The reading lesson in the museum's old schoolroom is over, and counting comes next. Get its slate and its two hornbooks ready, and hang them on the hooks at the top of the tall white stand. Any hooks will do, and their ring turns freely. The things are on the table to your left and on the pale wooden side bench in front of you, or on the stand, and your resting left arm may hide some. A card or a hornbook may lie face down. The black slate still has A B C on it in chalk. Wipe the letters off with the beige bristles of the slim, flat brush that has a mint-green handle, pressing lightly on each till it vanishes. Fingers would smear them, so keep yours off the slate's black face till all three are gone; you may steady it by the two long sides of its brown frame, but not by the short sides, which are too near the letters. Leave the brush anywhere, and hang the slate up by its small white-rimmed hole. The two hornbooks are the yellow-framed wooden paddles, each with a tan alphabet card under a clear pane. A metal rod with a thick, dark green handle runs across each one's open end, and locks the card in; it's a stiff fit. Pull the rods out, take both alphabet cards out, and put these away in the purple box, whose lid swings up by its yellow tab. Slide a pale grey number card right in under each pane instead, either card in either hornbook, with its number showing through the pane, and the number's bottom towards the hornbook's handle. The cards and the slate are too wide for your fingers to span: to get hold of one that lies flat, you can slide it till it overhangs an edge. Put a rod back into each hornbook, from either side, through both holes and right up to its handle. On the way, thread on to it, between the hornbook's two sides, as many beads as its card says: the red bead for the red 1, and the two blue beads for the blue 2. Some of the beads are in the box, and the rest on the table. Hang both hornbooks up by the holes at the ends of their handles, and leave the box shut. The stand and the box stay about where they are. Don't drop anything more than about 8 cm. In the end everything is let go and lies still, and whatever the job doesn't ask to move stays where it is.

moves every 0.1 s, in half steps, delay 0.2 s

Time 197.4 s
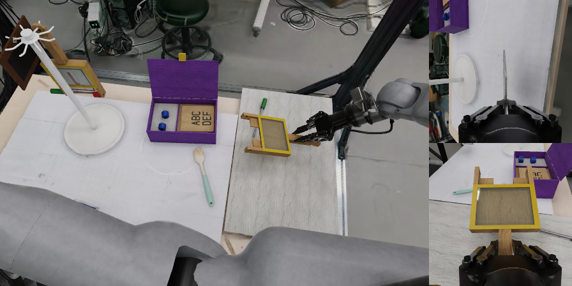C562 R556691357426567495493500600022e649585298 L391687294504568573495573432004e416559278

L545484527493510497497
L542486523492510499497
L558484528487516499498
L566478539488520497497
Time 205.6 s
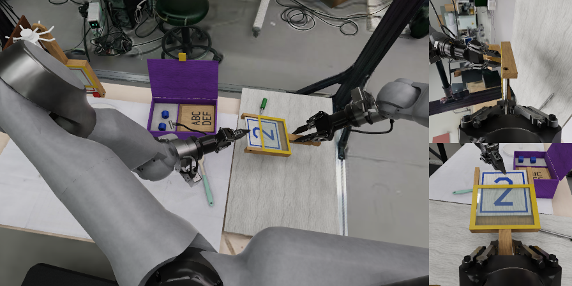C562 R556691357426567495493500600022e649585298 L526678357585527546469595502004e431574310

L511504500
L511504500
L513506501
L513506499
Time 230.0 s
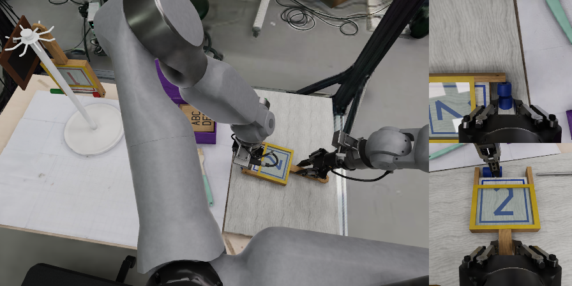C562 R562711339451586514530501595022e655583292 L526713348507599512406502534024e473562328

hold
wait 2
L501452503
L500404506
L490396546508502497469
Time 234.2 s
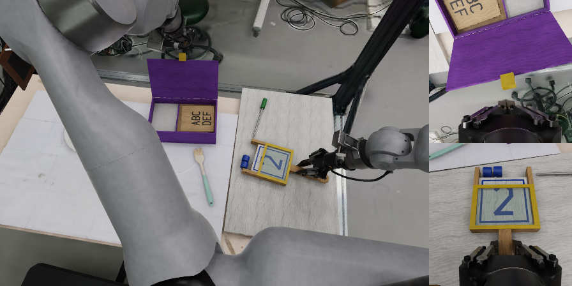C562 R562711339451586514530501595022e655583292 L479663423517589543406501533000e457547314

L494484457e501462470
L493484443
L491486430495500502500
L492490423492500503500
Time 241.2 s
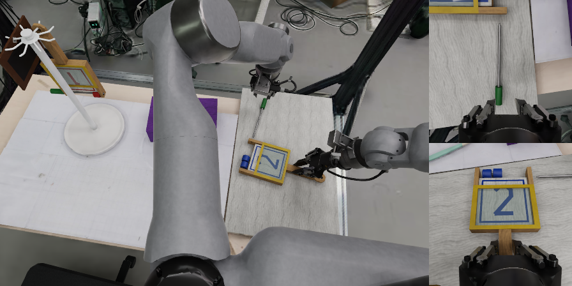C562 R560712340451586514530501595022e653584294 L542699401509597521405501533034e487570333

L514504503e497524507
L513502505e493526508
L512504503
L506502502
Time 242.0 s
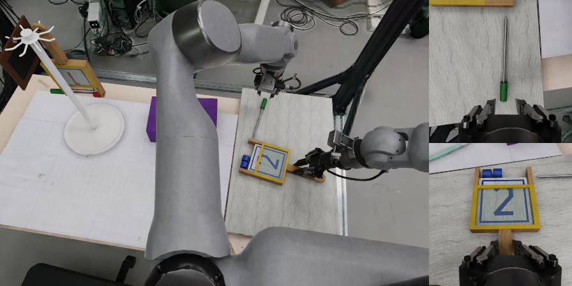C562 R560712340451586514530501595022e653584294 L546700403509598520405502532034e488575334

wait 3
L503520503498504499500
L504536506
L501542503497504501500
L501534503
L498526506e494530504
L497516503500502500500e488522504
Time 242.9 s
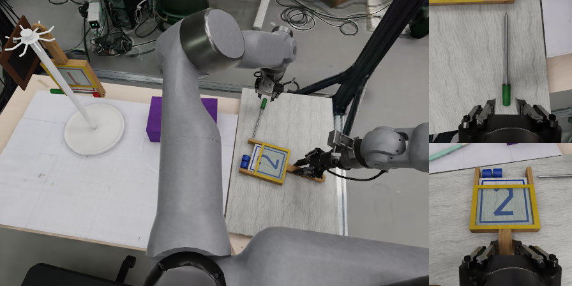C562 R560712340451586514530501595022e653584294 L547706404509598518407502536034e489580335

L502512501
L501512503
L499514502
L501514503
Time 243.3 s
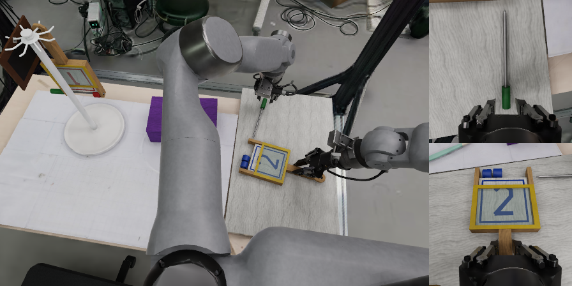C562 R560712340451586514530501595022e653584294 L547710404509598518407502537034e489584336

L500512504
L499512502e493520501
L497510501e488516502
L501504498501498498467
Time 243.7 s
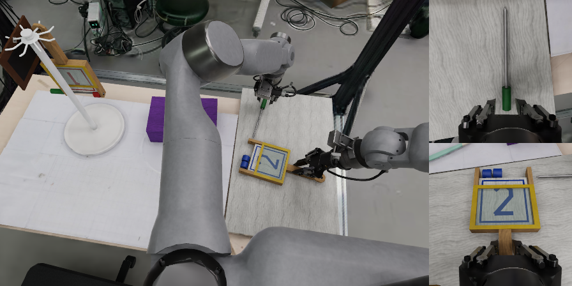C562 R560712340451586514530501595022e653584294 L547712405509598519407502537034e490586336

L499500502500500500467
L500500500500500500479
L499498502500500500486
L501500498500500500486
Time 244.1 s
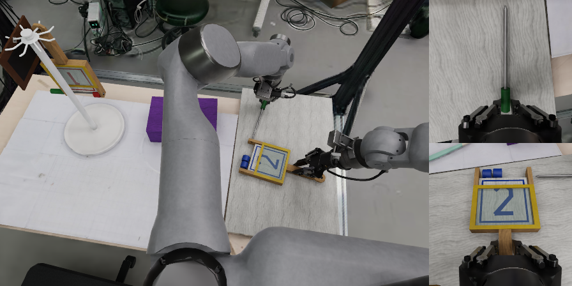C562 R560712340451586514530501595022e653584294 L547713405509598518407502537015e489588336

L500500500500500500486
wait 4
L501492498
L499484497
L496480494500496500490
L491482490500492500490
L495490491
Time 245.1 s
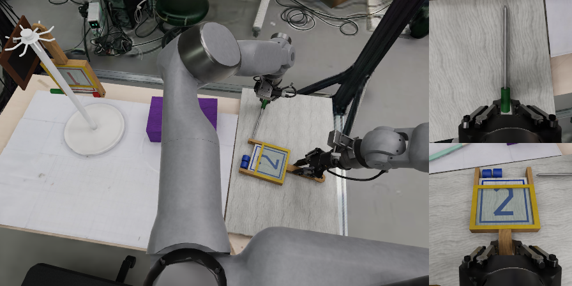C562 R560712340451586514530501595022e653584294 L547711404509598518407501536016e488586336

L500496496
hold
hold
hold
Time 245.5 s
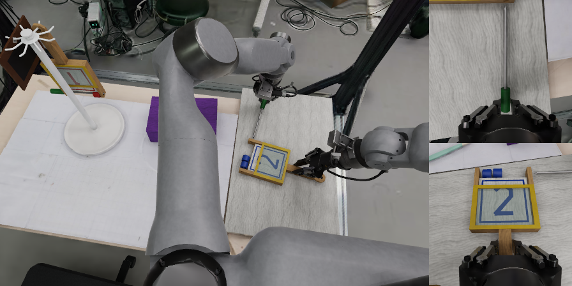C562 R560712340451586514530501595022e653584294 L546710403508598519406501534016e487584336

L497498497
L493498491
L492500482
L493500480
L491502473
L489502468
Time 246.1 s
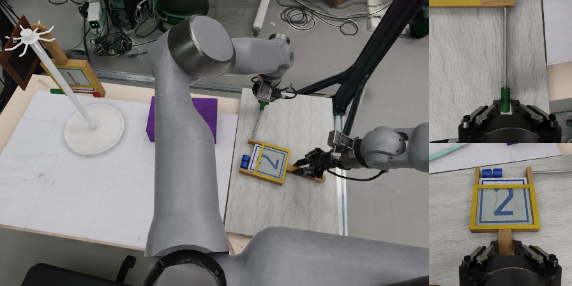C562 R560712340451586514530501595022e653584294 L545710401508598519406502534016e485583336

L487504462
L488506461498500499490e471496497
L489506459e471496497
L490504460
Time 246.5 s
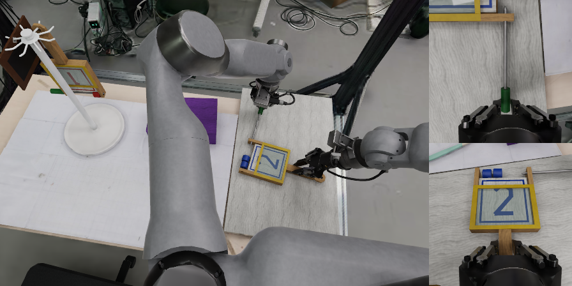C562 R560712340451586514530501596022e653584294 L543710396509598520406502533016e481581335

L490502460
L488502461
L488504461
L488504461
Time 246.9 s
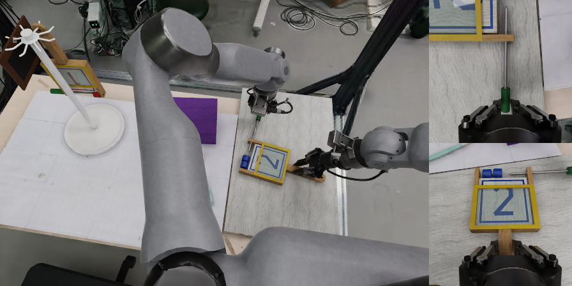C562 R560712340451586514530501596022e653584294 L541710389509598520406502533015e476579334

L487504458
L487506458
L488506461497500501490
L488506461495500502490
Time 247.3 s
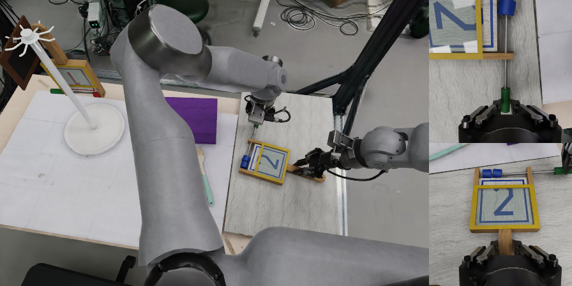C562 R560712340451586514530501596022e653584294 L538710382509598520406502533015e472577333

L490506466493500501490
L491504473493498501490
L491504475
L491502473
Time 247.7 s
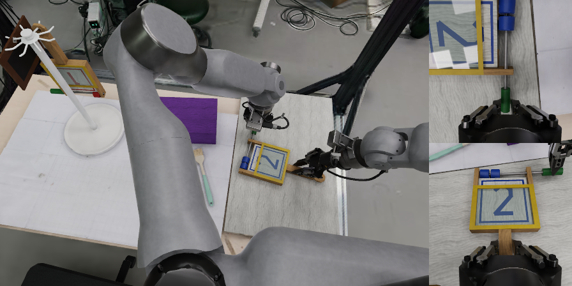C562 R559712340451586514530501596022e653584294 L536711376508598517405502532015e470576332

L491502468498498499490
L489502468
L489504463497498501490
R504502501 L491506462
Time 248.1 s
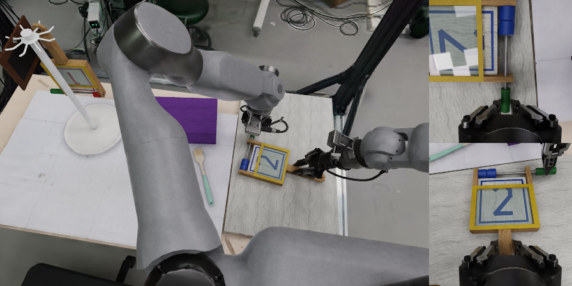C562 R559712340451586514529502596022e653584294 L534710373508598517405502530015e468575332

R505502504 L494506465
R506502507 L499508471494502500490
R506502507 L503508477494502500490
R506502507 L505506487
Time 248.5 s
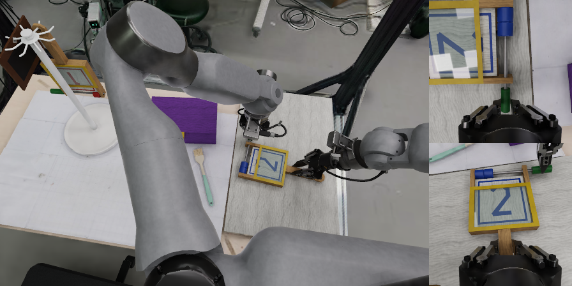C562 R559712339451586513529502596023e653584294 L532710370507598518404501529016e466575331

R506502507 L507506494
R506502507 L509506499
R506500507 L510504502498504499490
R506500507 L511502504
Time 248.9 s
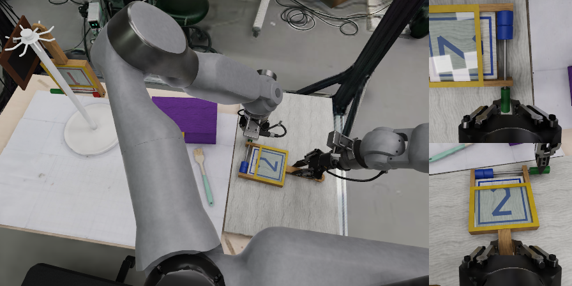C562 R559712339451586513529502596023e653584294 L532711370507598516404502529016e466575331

R505500504 L509502506
R505500504 L507502503
R503500503 L506500500
R503500503 L504500500
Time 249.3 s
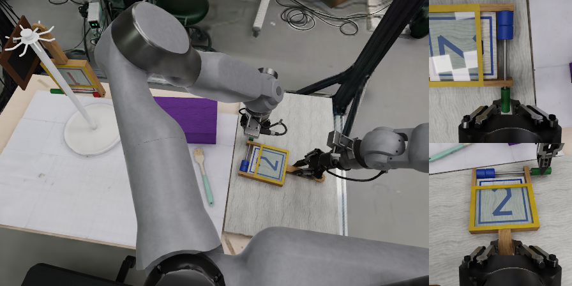C562 R559712339451586513529502596022e653584294 L533711371507599516405502530016e467575331

R503500503 L504500500
R503500503 L504500500
R503500503 L504500500
R503500503 L504500500
R503500503 L504500500
R503500503 L504500500
R503500503
R503500503
R503500503
R503500503 L499500491
R503500503 L496500483500498500490
R503500503 L492502477497496501490
R503500503 L490502472
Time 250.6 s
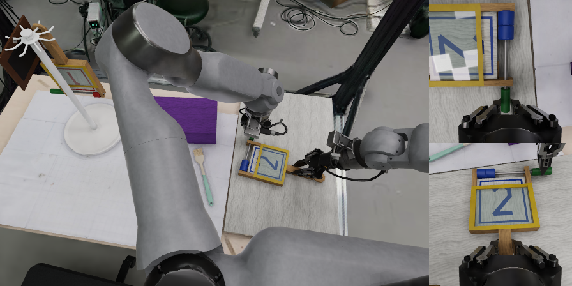C562 R559712339451586513529502596022e653584294 L533711371507598516405502530016e467575331

R503500503 L487502473497496501490
R503500503 L486502471
R505500504 L489504474
R504500506 L494504478
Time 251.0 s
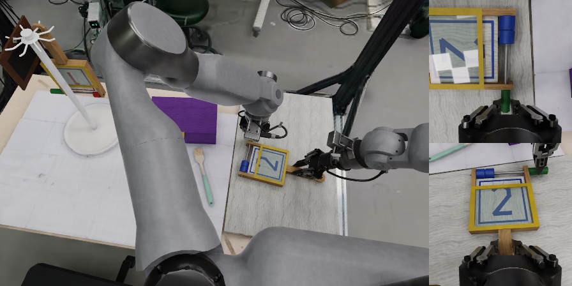C562 R559712339451586513529502596023e653584294 L532711368507598517404502527016e466575331

R504500506 L496504488
R506500507 L499504493
R506500507 L501504496
R504500506 L502504501497502501490
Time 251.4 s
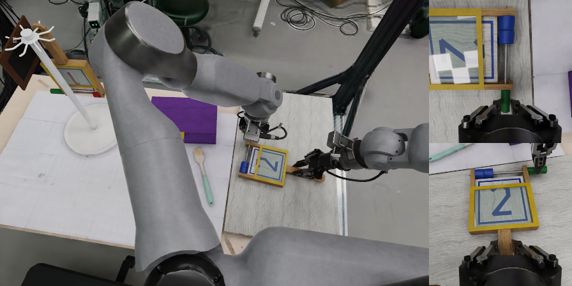C562 R559712339451586513529502596023e653584294 L532711368506598517404502527016e466575331

R504500506 L503504503
R504500506 L503502508498502499490
R504500506 L501502507
R502500505
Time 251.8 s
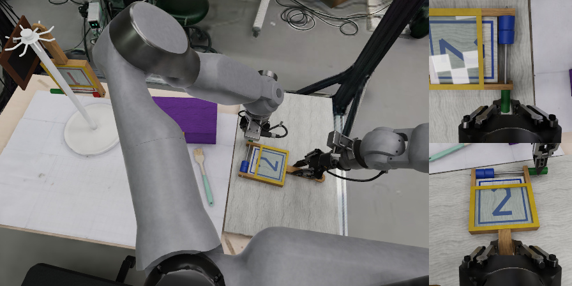C562 R559712339451586513529502596023e653584294 L533711369506599515404502528016e467575331

R503500503
R503500503
R503500503
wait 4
R501500503501502498520 L498500499500500500520
R501500503501502498520 L498500499500500500520
R500498500500500500517 L497500501500500500516
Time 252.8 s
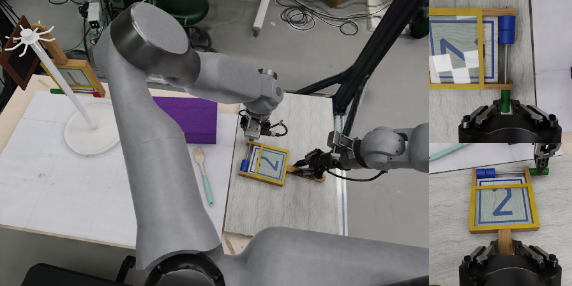C562 R559712339451586514530502595023e653584294 L533711369507599515404502529017e467575331

R497496497499498502505
R497498497
L496500500
R496498499 L496500500
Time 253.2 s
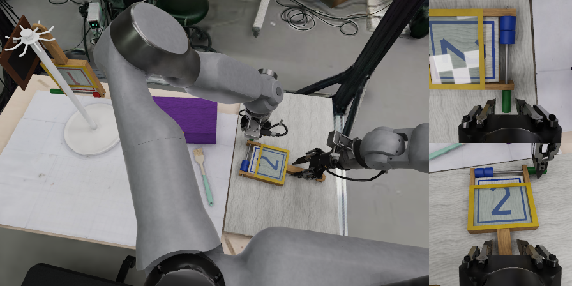C562 R560712340452587514530501595041e654583293 L533711369507599515404503529034e467575331

R523458490 L499456497499498502500
R549420481498500499500 L501412496498496499500
R556422490499506497500 L514422497498488495512
R549444491499508497500e541476435 L513462490495480496512
R551454490497510497500e539484434 L512482481493478497508e508486497
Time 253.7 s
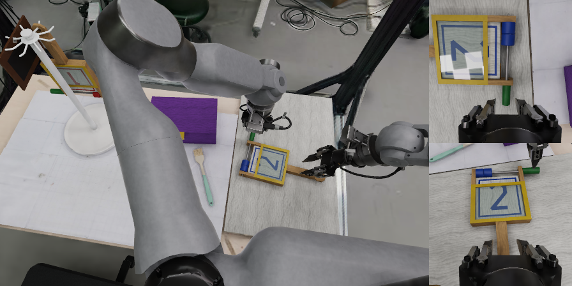C562 R567703339453587514531501595041e659578286 L534701368507599513403504525036e465570329

R527466496 L510486491496488499500e507486499
R529468497499506497500 L507492494496488499500
R549466491496508494500 L508498486494480498500
R555456498499510493500 L512496487495478496500
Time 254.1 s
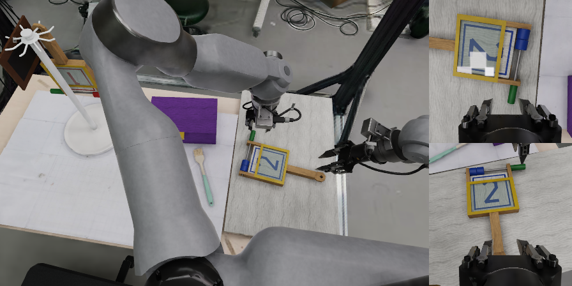C562 R577695338457589516538501593041e665574275 L536697366508599510401507513045e465567328

R532470500500506496500 L507498488494488498500
R532472496499506497500 L508502486494488498500
R548466493498510495500 L510504487493480497500
R556456499498512495500e507470449 L510502485493478497500
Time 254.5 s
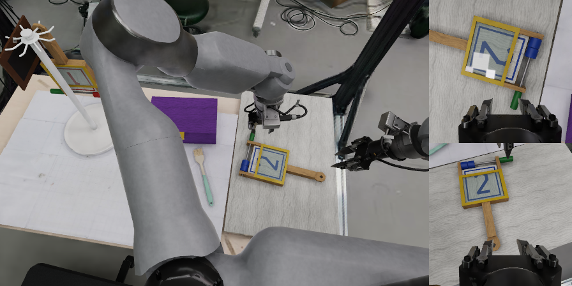C562 R587689338462591517544501590041e668570266 L538697364510599507400510500045e465567328

R531470497499506497500e497466475 L506500491496486499500
R509486499 L510502485493482495500
R497496497 L518504477490470494500
R494496498 L519506473487468495500
